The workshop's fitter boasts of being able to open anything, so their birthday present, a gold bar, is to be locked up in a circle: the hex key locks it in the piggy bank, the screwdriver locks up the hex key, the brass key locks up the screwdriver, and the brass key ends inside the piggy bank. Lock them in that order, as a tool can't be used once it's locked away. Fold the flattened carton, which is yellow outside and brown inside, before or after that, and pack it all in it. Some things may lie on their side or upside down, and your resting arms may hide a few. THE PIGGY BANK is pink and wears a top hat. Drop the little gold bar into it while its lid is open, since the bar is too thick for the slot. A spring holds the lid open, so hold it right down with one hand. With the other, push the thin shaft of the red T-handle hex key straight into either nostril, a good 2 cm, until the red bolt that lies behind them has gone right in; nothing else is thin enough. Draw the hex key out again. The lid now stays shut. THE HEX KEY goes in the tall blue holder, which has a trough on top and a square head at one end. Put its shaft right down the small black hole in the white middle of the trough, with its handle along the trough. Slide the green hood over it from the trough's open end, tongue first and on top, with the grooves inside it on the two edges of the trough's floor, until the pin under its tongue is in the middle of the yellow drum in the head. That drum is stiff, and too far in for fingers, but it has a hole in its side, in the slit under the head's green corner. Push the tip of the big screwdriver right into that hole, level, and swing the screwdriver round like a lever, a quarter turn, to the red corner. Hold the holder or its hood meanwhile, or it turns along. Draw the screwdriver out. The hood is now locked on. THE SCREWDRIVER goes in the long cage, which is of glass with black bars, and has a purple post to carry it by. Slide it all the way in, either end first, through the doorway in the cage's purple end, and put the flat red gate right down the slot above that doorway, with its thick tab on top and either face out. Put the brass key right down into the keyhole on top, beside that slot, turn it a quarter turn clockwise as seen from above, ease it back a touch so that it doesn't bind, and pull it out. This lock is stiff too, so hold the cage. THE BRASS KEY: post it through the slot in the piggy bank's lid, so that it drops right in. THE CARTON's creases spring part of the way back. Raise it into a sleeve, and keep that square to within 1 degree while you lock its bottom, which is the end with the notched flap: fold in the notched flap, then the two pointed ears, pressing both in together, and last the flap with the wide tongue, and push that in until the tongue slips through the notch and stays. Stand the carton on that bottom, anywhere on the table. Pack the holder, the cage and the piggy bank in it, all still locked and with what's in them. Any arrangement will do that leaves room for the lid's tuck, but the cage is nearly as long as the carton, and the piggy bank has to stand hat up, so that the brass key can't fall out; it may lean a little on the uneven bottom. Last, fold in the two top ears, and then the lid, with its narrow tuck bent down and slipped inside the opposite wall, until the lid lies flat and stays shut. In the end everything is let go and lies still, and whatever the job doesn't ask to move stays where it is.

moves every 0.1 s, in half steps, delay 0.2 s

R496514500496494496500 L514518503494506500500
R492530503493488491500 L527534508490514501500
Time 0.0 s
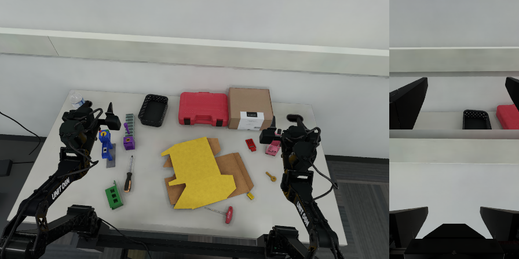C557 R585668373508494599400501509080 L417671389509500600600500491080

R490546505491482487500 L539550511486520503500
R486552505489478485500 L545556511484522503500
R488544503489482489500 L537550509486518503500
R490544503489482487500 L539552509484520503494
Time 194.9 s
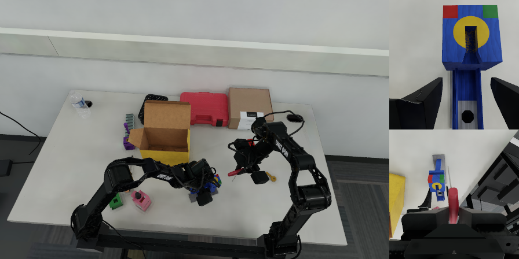C557 R546718342453586479533496406014 L519759343548586516534498406049

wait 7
L492486497
R498500498 L483474493
R484494501 L467462485502500496500
R472490502 L456454477503498492500
R476490504 L465468485504496494500
R462488503 L464472481503496490500
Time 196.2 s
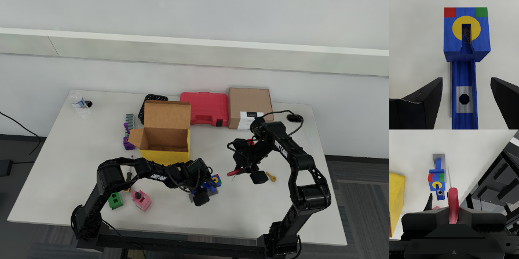C557 R543717343453586479534496406014 L513752340550585517534499406049

R444480504 L454468474505494486500
R438478503 L453464470507494483500
R438482501 L462472477505496486500
R434484497 L467478483505496488500
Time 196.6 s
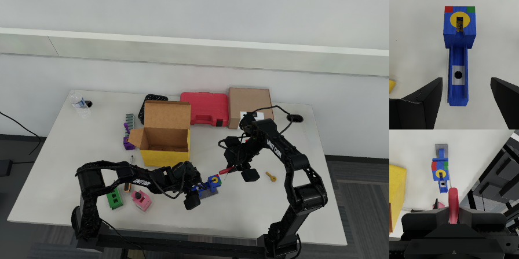C557 R534714343453586479533495406014 L505746335557579521537499407049

R433484495 L469482484505496490500
R433502493500498502490 L481488489501496492500
R439520493 L492494495
R451524492 L496496498
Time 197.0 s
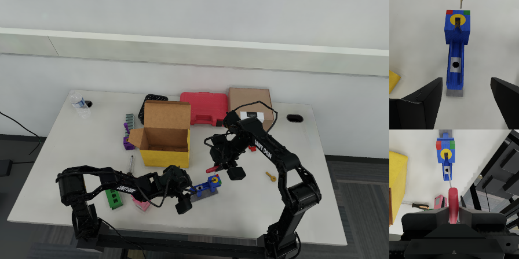C557 R521712343453586479534496406014 L500742332562574525539499408049

R467528495
R480530496
R486530495
R488522497
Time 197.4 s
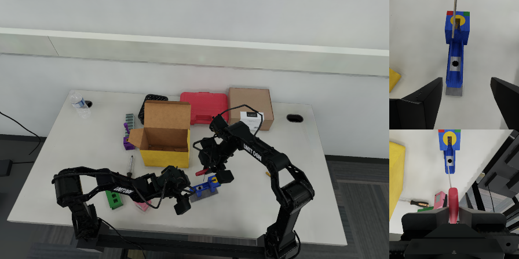C557 R514718341453586479534496406014 L500741332562574525539498408049

R490520497
R492516499
R496510498
R496508498
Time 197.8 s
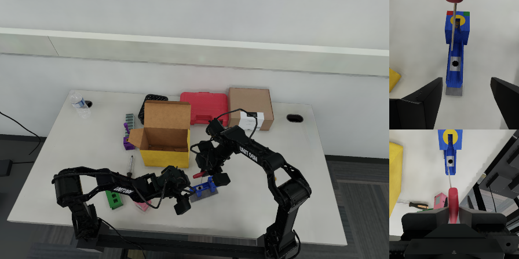C557 R512722341453586479534496406014 L500741332562574525539498408049

R496510496498500502490
R496514496
R496512496
R496510498
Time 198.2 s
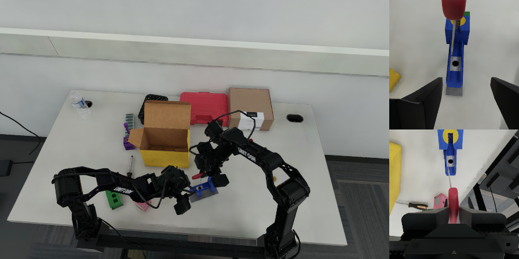C557 R511723340452585479534496406014 L500741332562574525539498408049

R498506496
hold
hold
hold
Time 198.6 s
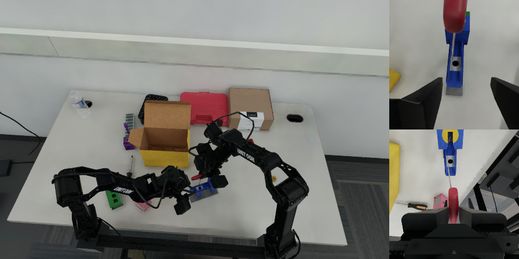C557 R510725340452585479534496406014 L500741332562574525539498408049

hold
R502502500498500498490
R500504502496498498490
R500506504494498498490
R500504502494498498490
hold
